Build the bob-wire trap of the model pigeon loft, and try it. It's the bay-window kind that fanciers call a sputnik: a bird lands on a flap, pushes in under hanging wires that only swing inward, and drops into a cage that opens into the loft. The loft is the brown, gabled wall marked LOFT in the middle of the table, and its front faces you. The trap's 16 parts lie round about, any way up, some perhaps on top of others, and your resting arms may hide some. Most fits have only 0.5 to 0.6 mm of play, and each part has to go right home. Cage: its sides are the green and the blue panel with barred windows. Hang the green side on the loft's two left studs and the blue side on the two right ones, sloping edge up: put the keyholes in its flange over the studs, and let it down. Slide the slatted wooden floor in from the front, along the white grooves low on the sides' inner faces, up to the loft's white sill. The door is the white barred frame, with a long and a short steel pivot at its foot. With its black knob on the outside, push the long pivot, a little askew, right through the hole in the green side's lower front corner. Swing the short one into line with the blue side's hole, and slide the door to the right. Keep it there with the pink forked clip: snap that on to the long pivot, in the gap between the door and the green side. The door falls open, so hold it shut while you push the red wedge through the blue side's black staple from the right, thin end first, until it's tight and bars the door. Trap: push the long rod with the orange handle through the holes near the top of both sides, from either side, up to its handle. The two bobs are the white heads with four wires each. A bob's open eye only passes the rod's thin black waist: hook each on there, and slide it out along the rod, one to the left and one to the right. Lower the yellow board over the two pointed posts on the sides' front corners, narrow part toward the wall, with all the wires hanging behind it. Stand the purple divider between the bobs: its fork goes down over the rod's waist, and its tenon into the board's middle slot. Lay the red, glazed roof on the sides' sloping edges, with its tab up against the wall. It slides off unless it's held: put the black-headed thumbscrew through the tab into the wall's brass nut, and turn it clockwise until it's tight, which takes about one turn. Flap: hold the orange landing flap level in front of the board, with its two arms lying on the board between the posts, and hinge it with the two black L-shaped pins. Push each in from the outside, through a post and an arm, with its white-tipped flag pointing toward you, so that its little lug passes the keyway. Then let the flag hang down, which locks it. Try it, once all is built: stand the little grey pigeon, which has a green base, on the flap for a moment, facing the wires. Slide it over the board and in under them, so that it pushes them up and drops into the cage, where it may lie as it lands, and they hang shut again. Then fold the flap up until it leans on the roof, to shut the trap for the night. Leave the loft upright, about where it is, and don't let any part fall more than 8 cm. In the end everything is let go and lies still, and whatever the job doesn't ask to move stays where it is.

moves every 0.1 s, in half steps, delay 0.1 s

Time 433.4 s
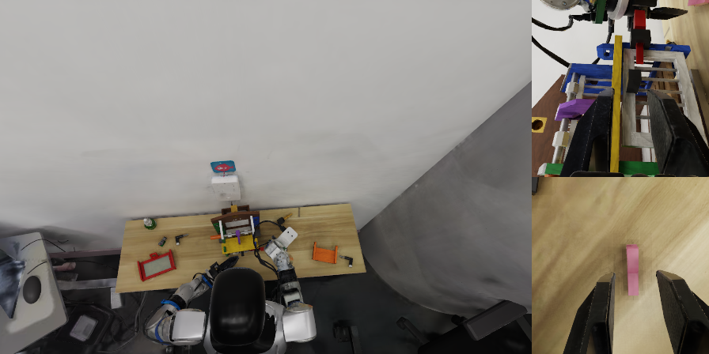C564 R520794312525594524571499430027e525745259 L477771297578499562500600501021e424739242

R508510511
R508512511
R508512511
R506508510
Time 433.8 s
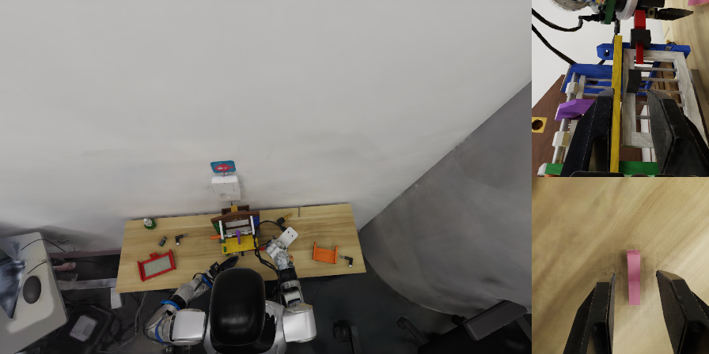C564 R521797313525594524571499430027e525745259 L477771297578499562500600501021e424739242

R505502507
R504498506
R504496506504498497474
R504496506504498497474
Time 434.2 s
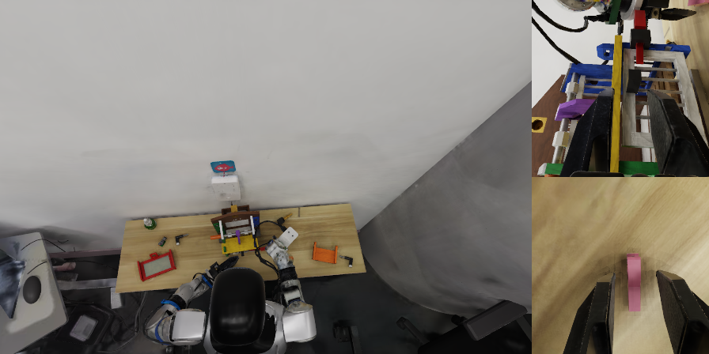C564 R521798313525594525571499430011e525745260 L477771297578499562500600501021e424739242

R504496506503498499487
R503498504501498498493
R501498503501498498493
R499498502500498500493
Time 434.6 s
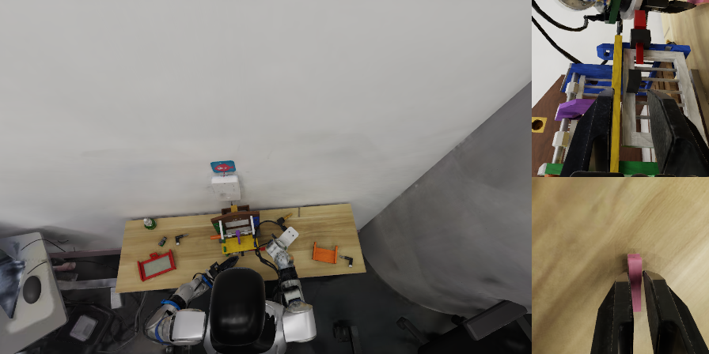C564 R521798313526593525572499430008e526745260 L477771297578499562500600501021e424739242

hold
hold
hold
hold
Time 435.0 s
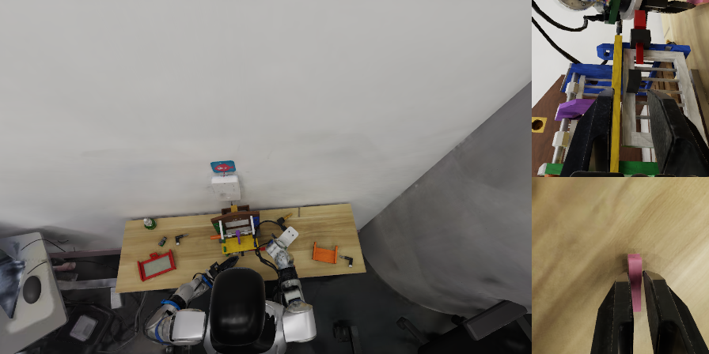C564 R521797314526593526572499431008e526745260 L477771297578499562500600501021e423739241

hold
R500478500 L487498489486496497524
R500454500 L475496479472492493524
R493446505511498514493 L461474474452480480514
R488454510519496529493 L461452479439472470500
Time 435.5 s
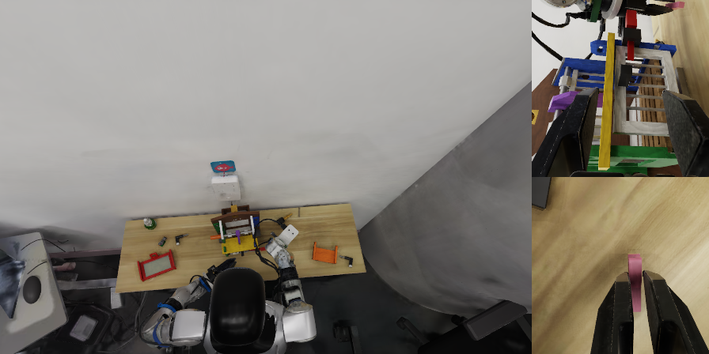C564 R521790315522593530573505432008e528745258 L471771292574511567504598480043e420734236

R485446517536492549493 L465434494432466457500
R478428527551486563493 L473418513435462447500
R468400524565478568493 L480418526438460440500
R465378521570472566493 L480426532439460438500
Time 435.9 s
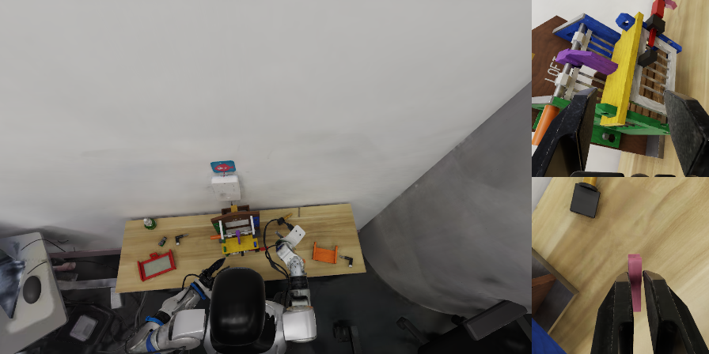C564 R519781318493585552571541443008e533746251 L467761292563519575533581451043e416728229

R450360502569464563493 L485442530438464436500
R439350488568460561493 L487452527437468433500
R424350469565456562493 L493462519438472431500
R420356458561456562493 L496470512438478431500
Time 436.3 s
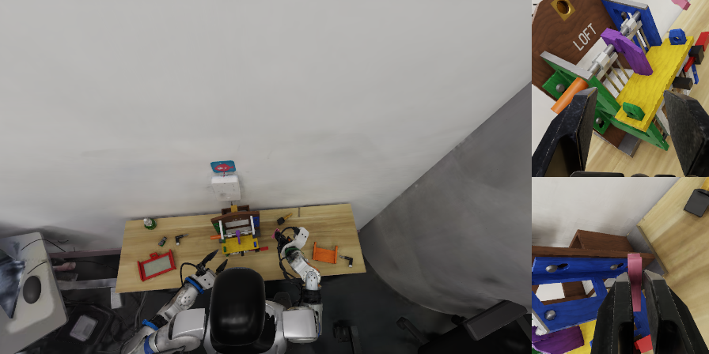C564 R509757317453548574557581484008e538745243 L464752297556525579568541439043e415725226

R416364449557454564493 L507474504439484429500
R415370442554454567493e470508488 L513476497441488426500
R422388441544458564493e461510494 L524470492443494422500
R434408445538462559493 L529468487446498420500
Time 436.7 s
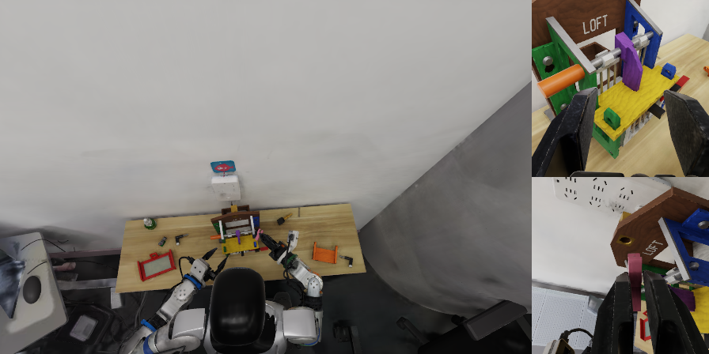C564 R492732308422493563515594529008e535745240 L466748297561527574579479442043e414724226

R451436455527470545493 L534458486452504418500
R461456465521476535493 L534450486455506415500
R480480481508488520493 L534438486460510413500
R491494491502496510493 L531430487464514411500
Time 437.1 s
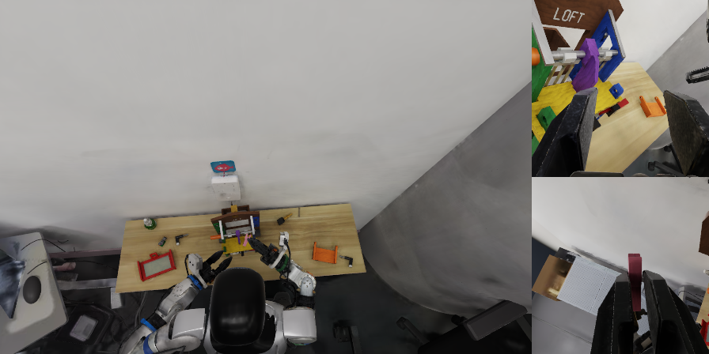C564 R486725303418472551495591541008e531746240 L471741295574512566554431452044e415724227

R498502495 L522426487472514417500
R501502498 L515428487478514422500e510516498
L507442490485512441500e512516495
L503452495492510454500
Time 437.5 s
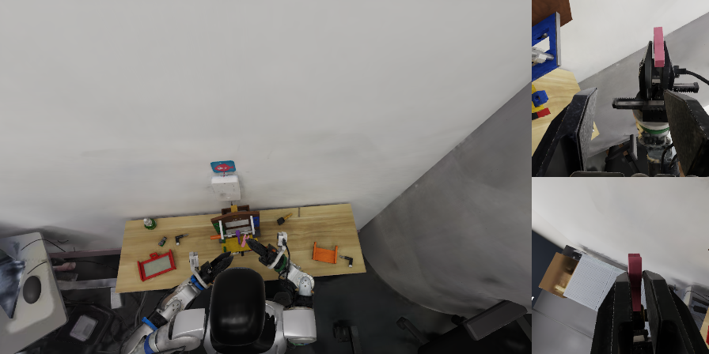C564 R486725303418472550494591542008e531746240 L474730294579487560517411459044e415726228

L499472497495506475500
L499486497497502487500
L498494499
L501496498
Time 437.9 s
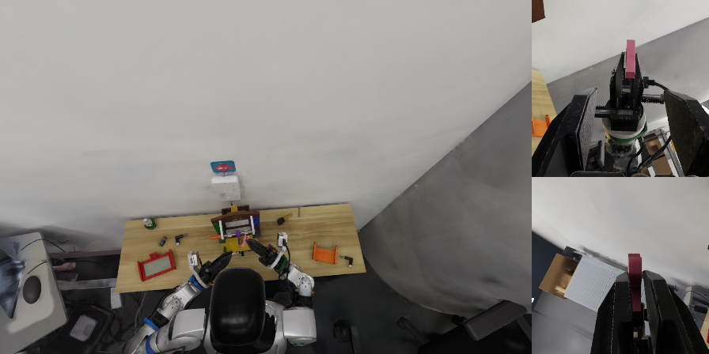C564 R486725303419471551493591541008e531746240 L474728294578482560510409460044e416727227

L500494500
L500494500
L500494500
L501496498
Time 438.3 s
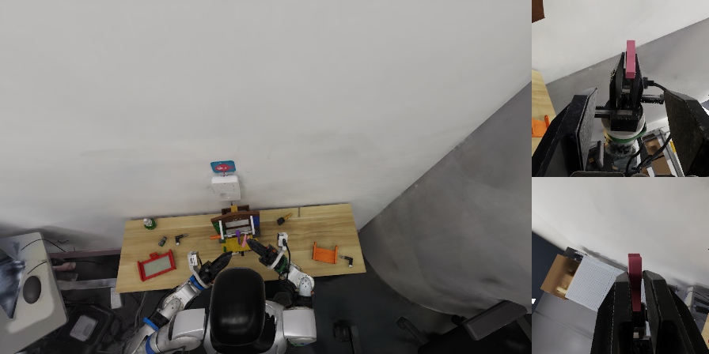C564 R486725303419471551493591541008e531746240 L474728294578482560509409460044e416727227

hold
hold
hold
hold
L511498510500500500475
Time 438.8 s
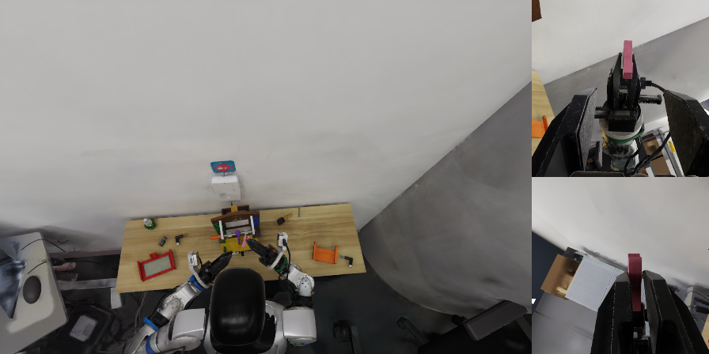C564 R486725303419471551493591541008e531746240 L474728293578481559509409460044e417728228

L522496520500500500475
L530498524498500499485
L530502521
L522506515
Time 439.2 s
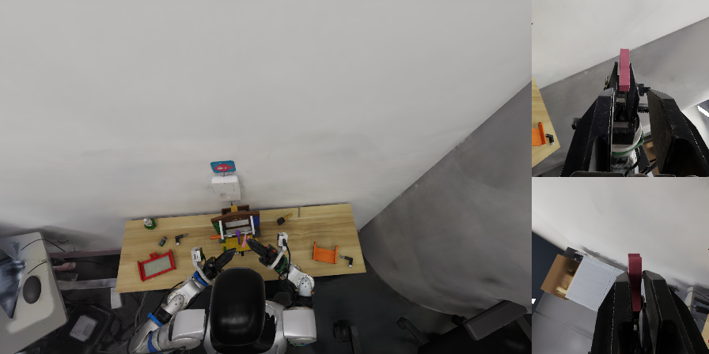C564 R486725303419471551493591541008e531746240 L478725297578479559507409458020e418731231

L518506513
L516504512
L516502512e518522509
L512506508e517518502
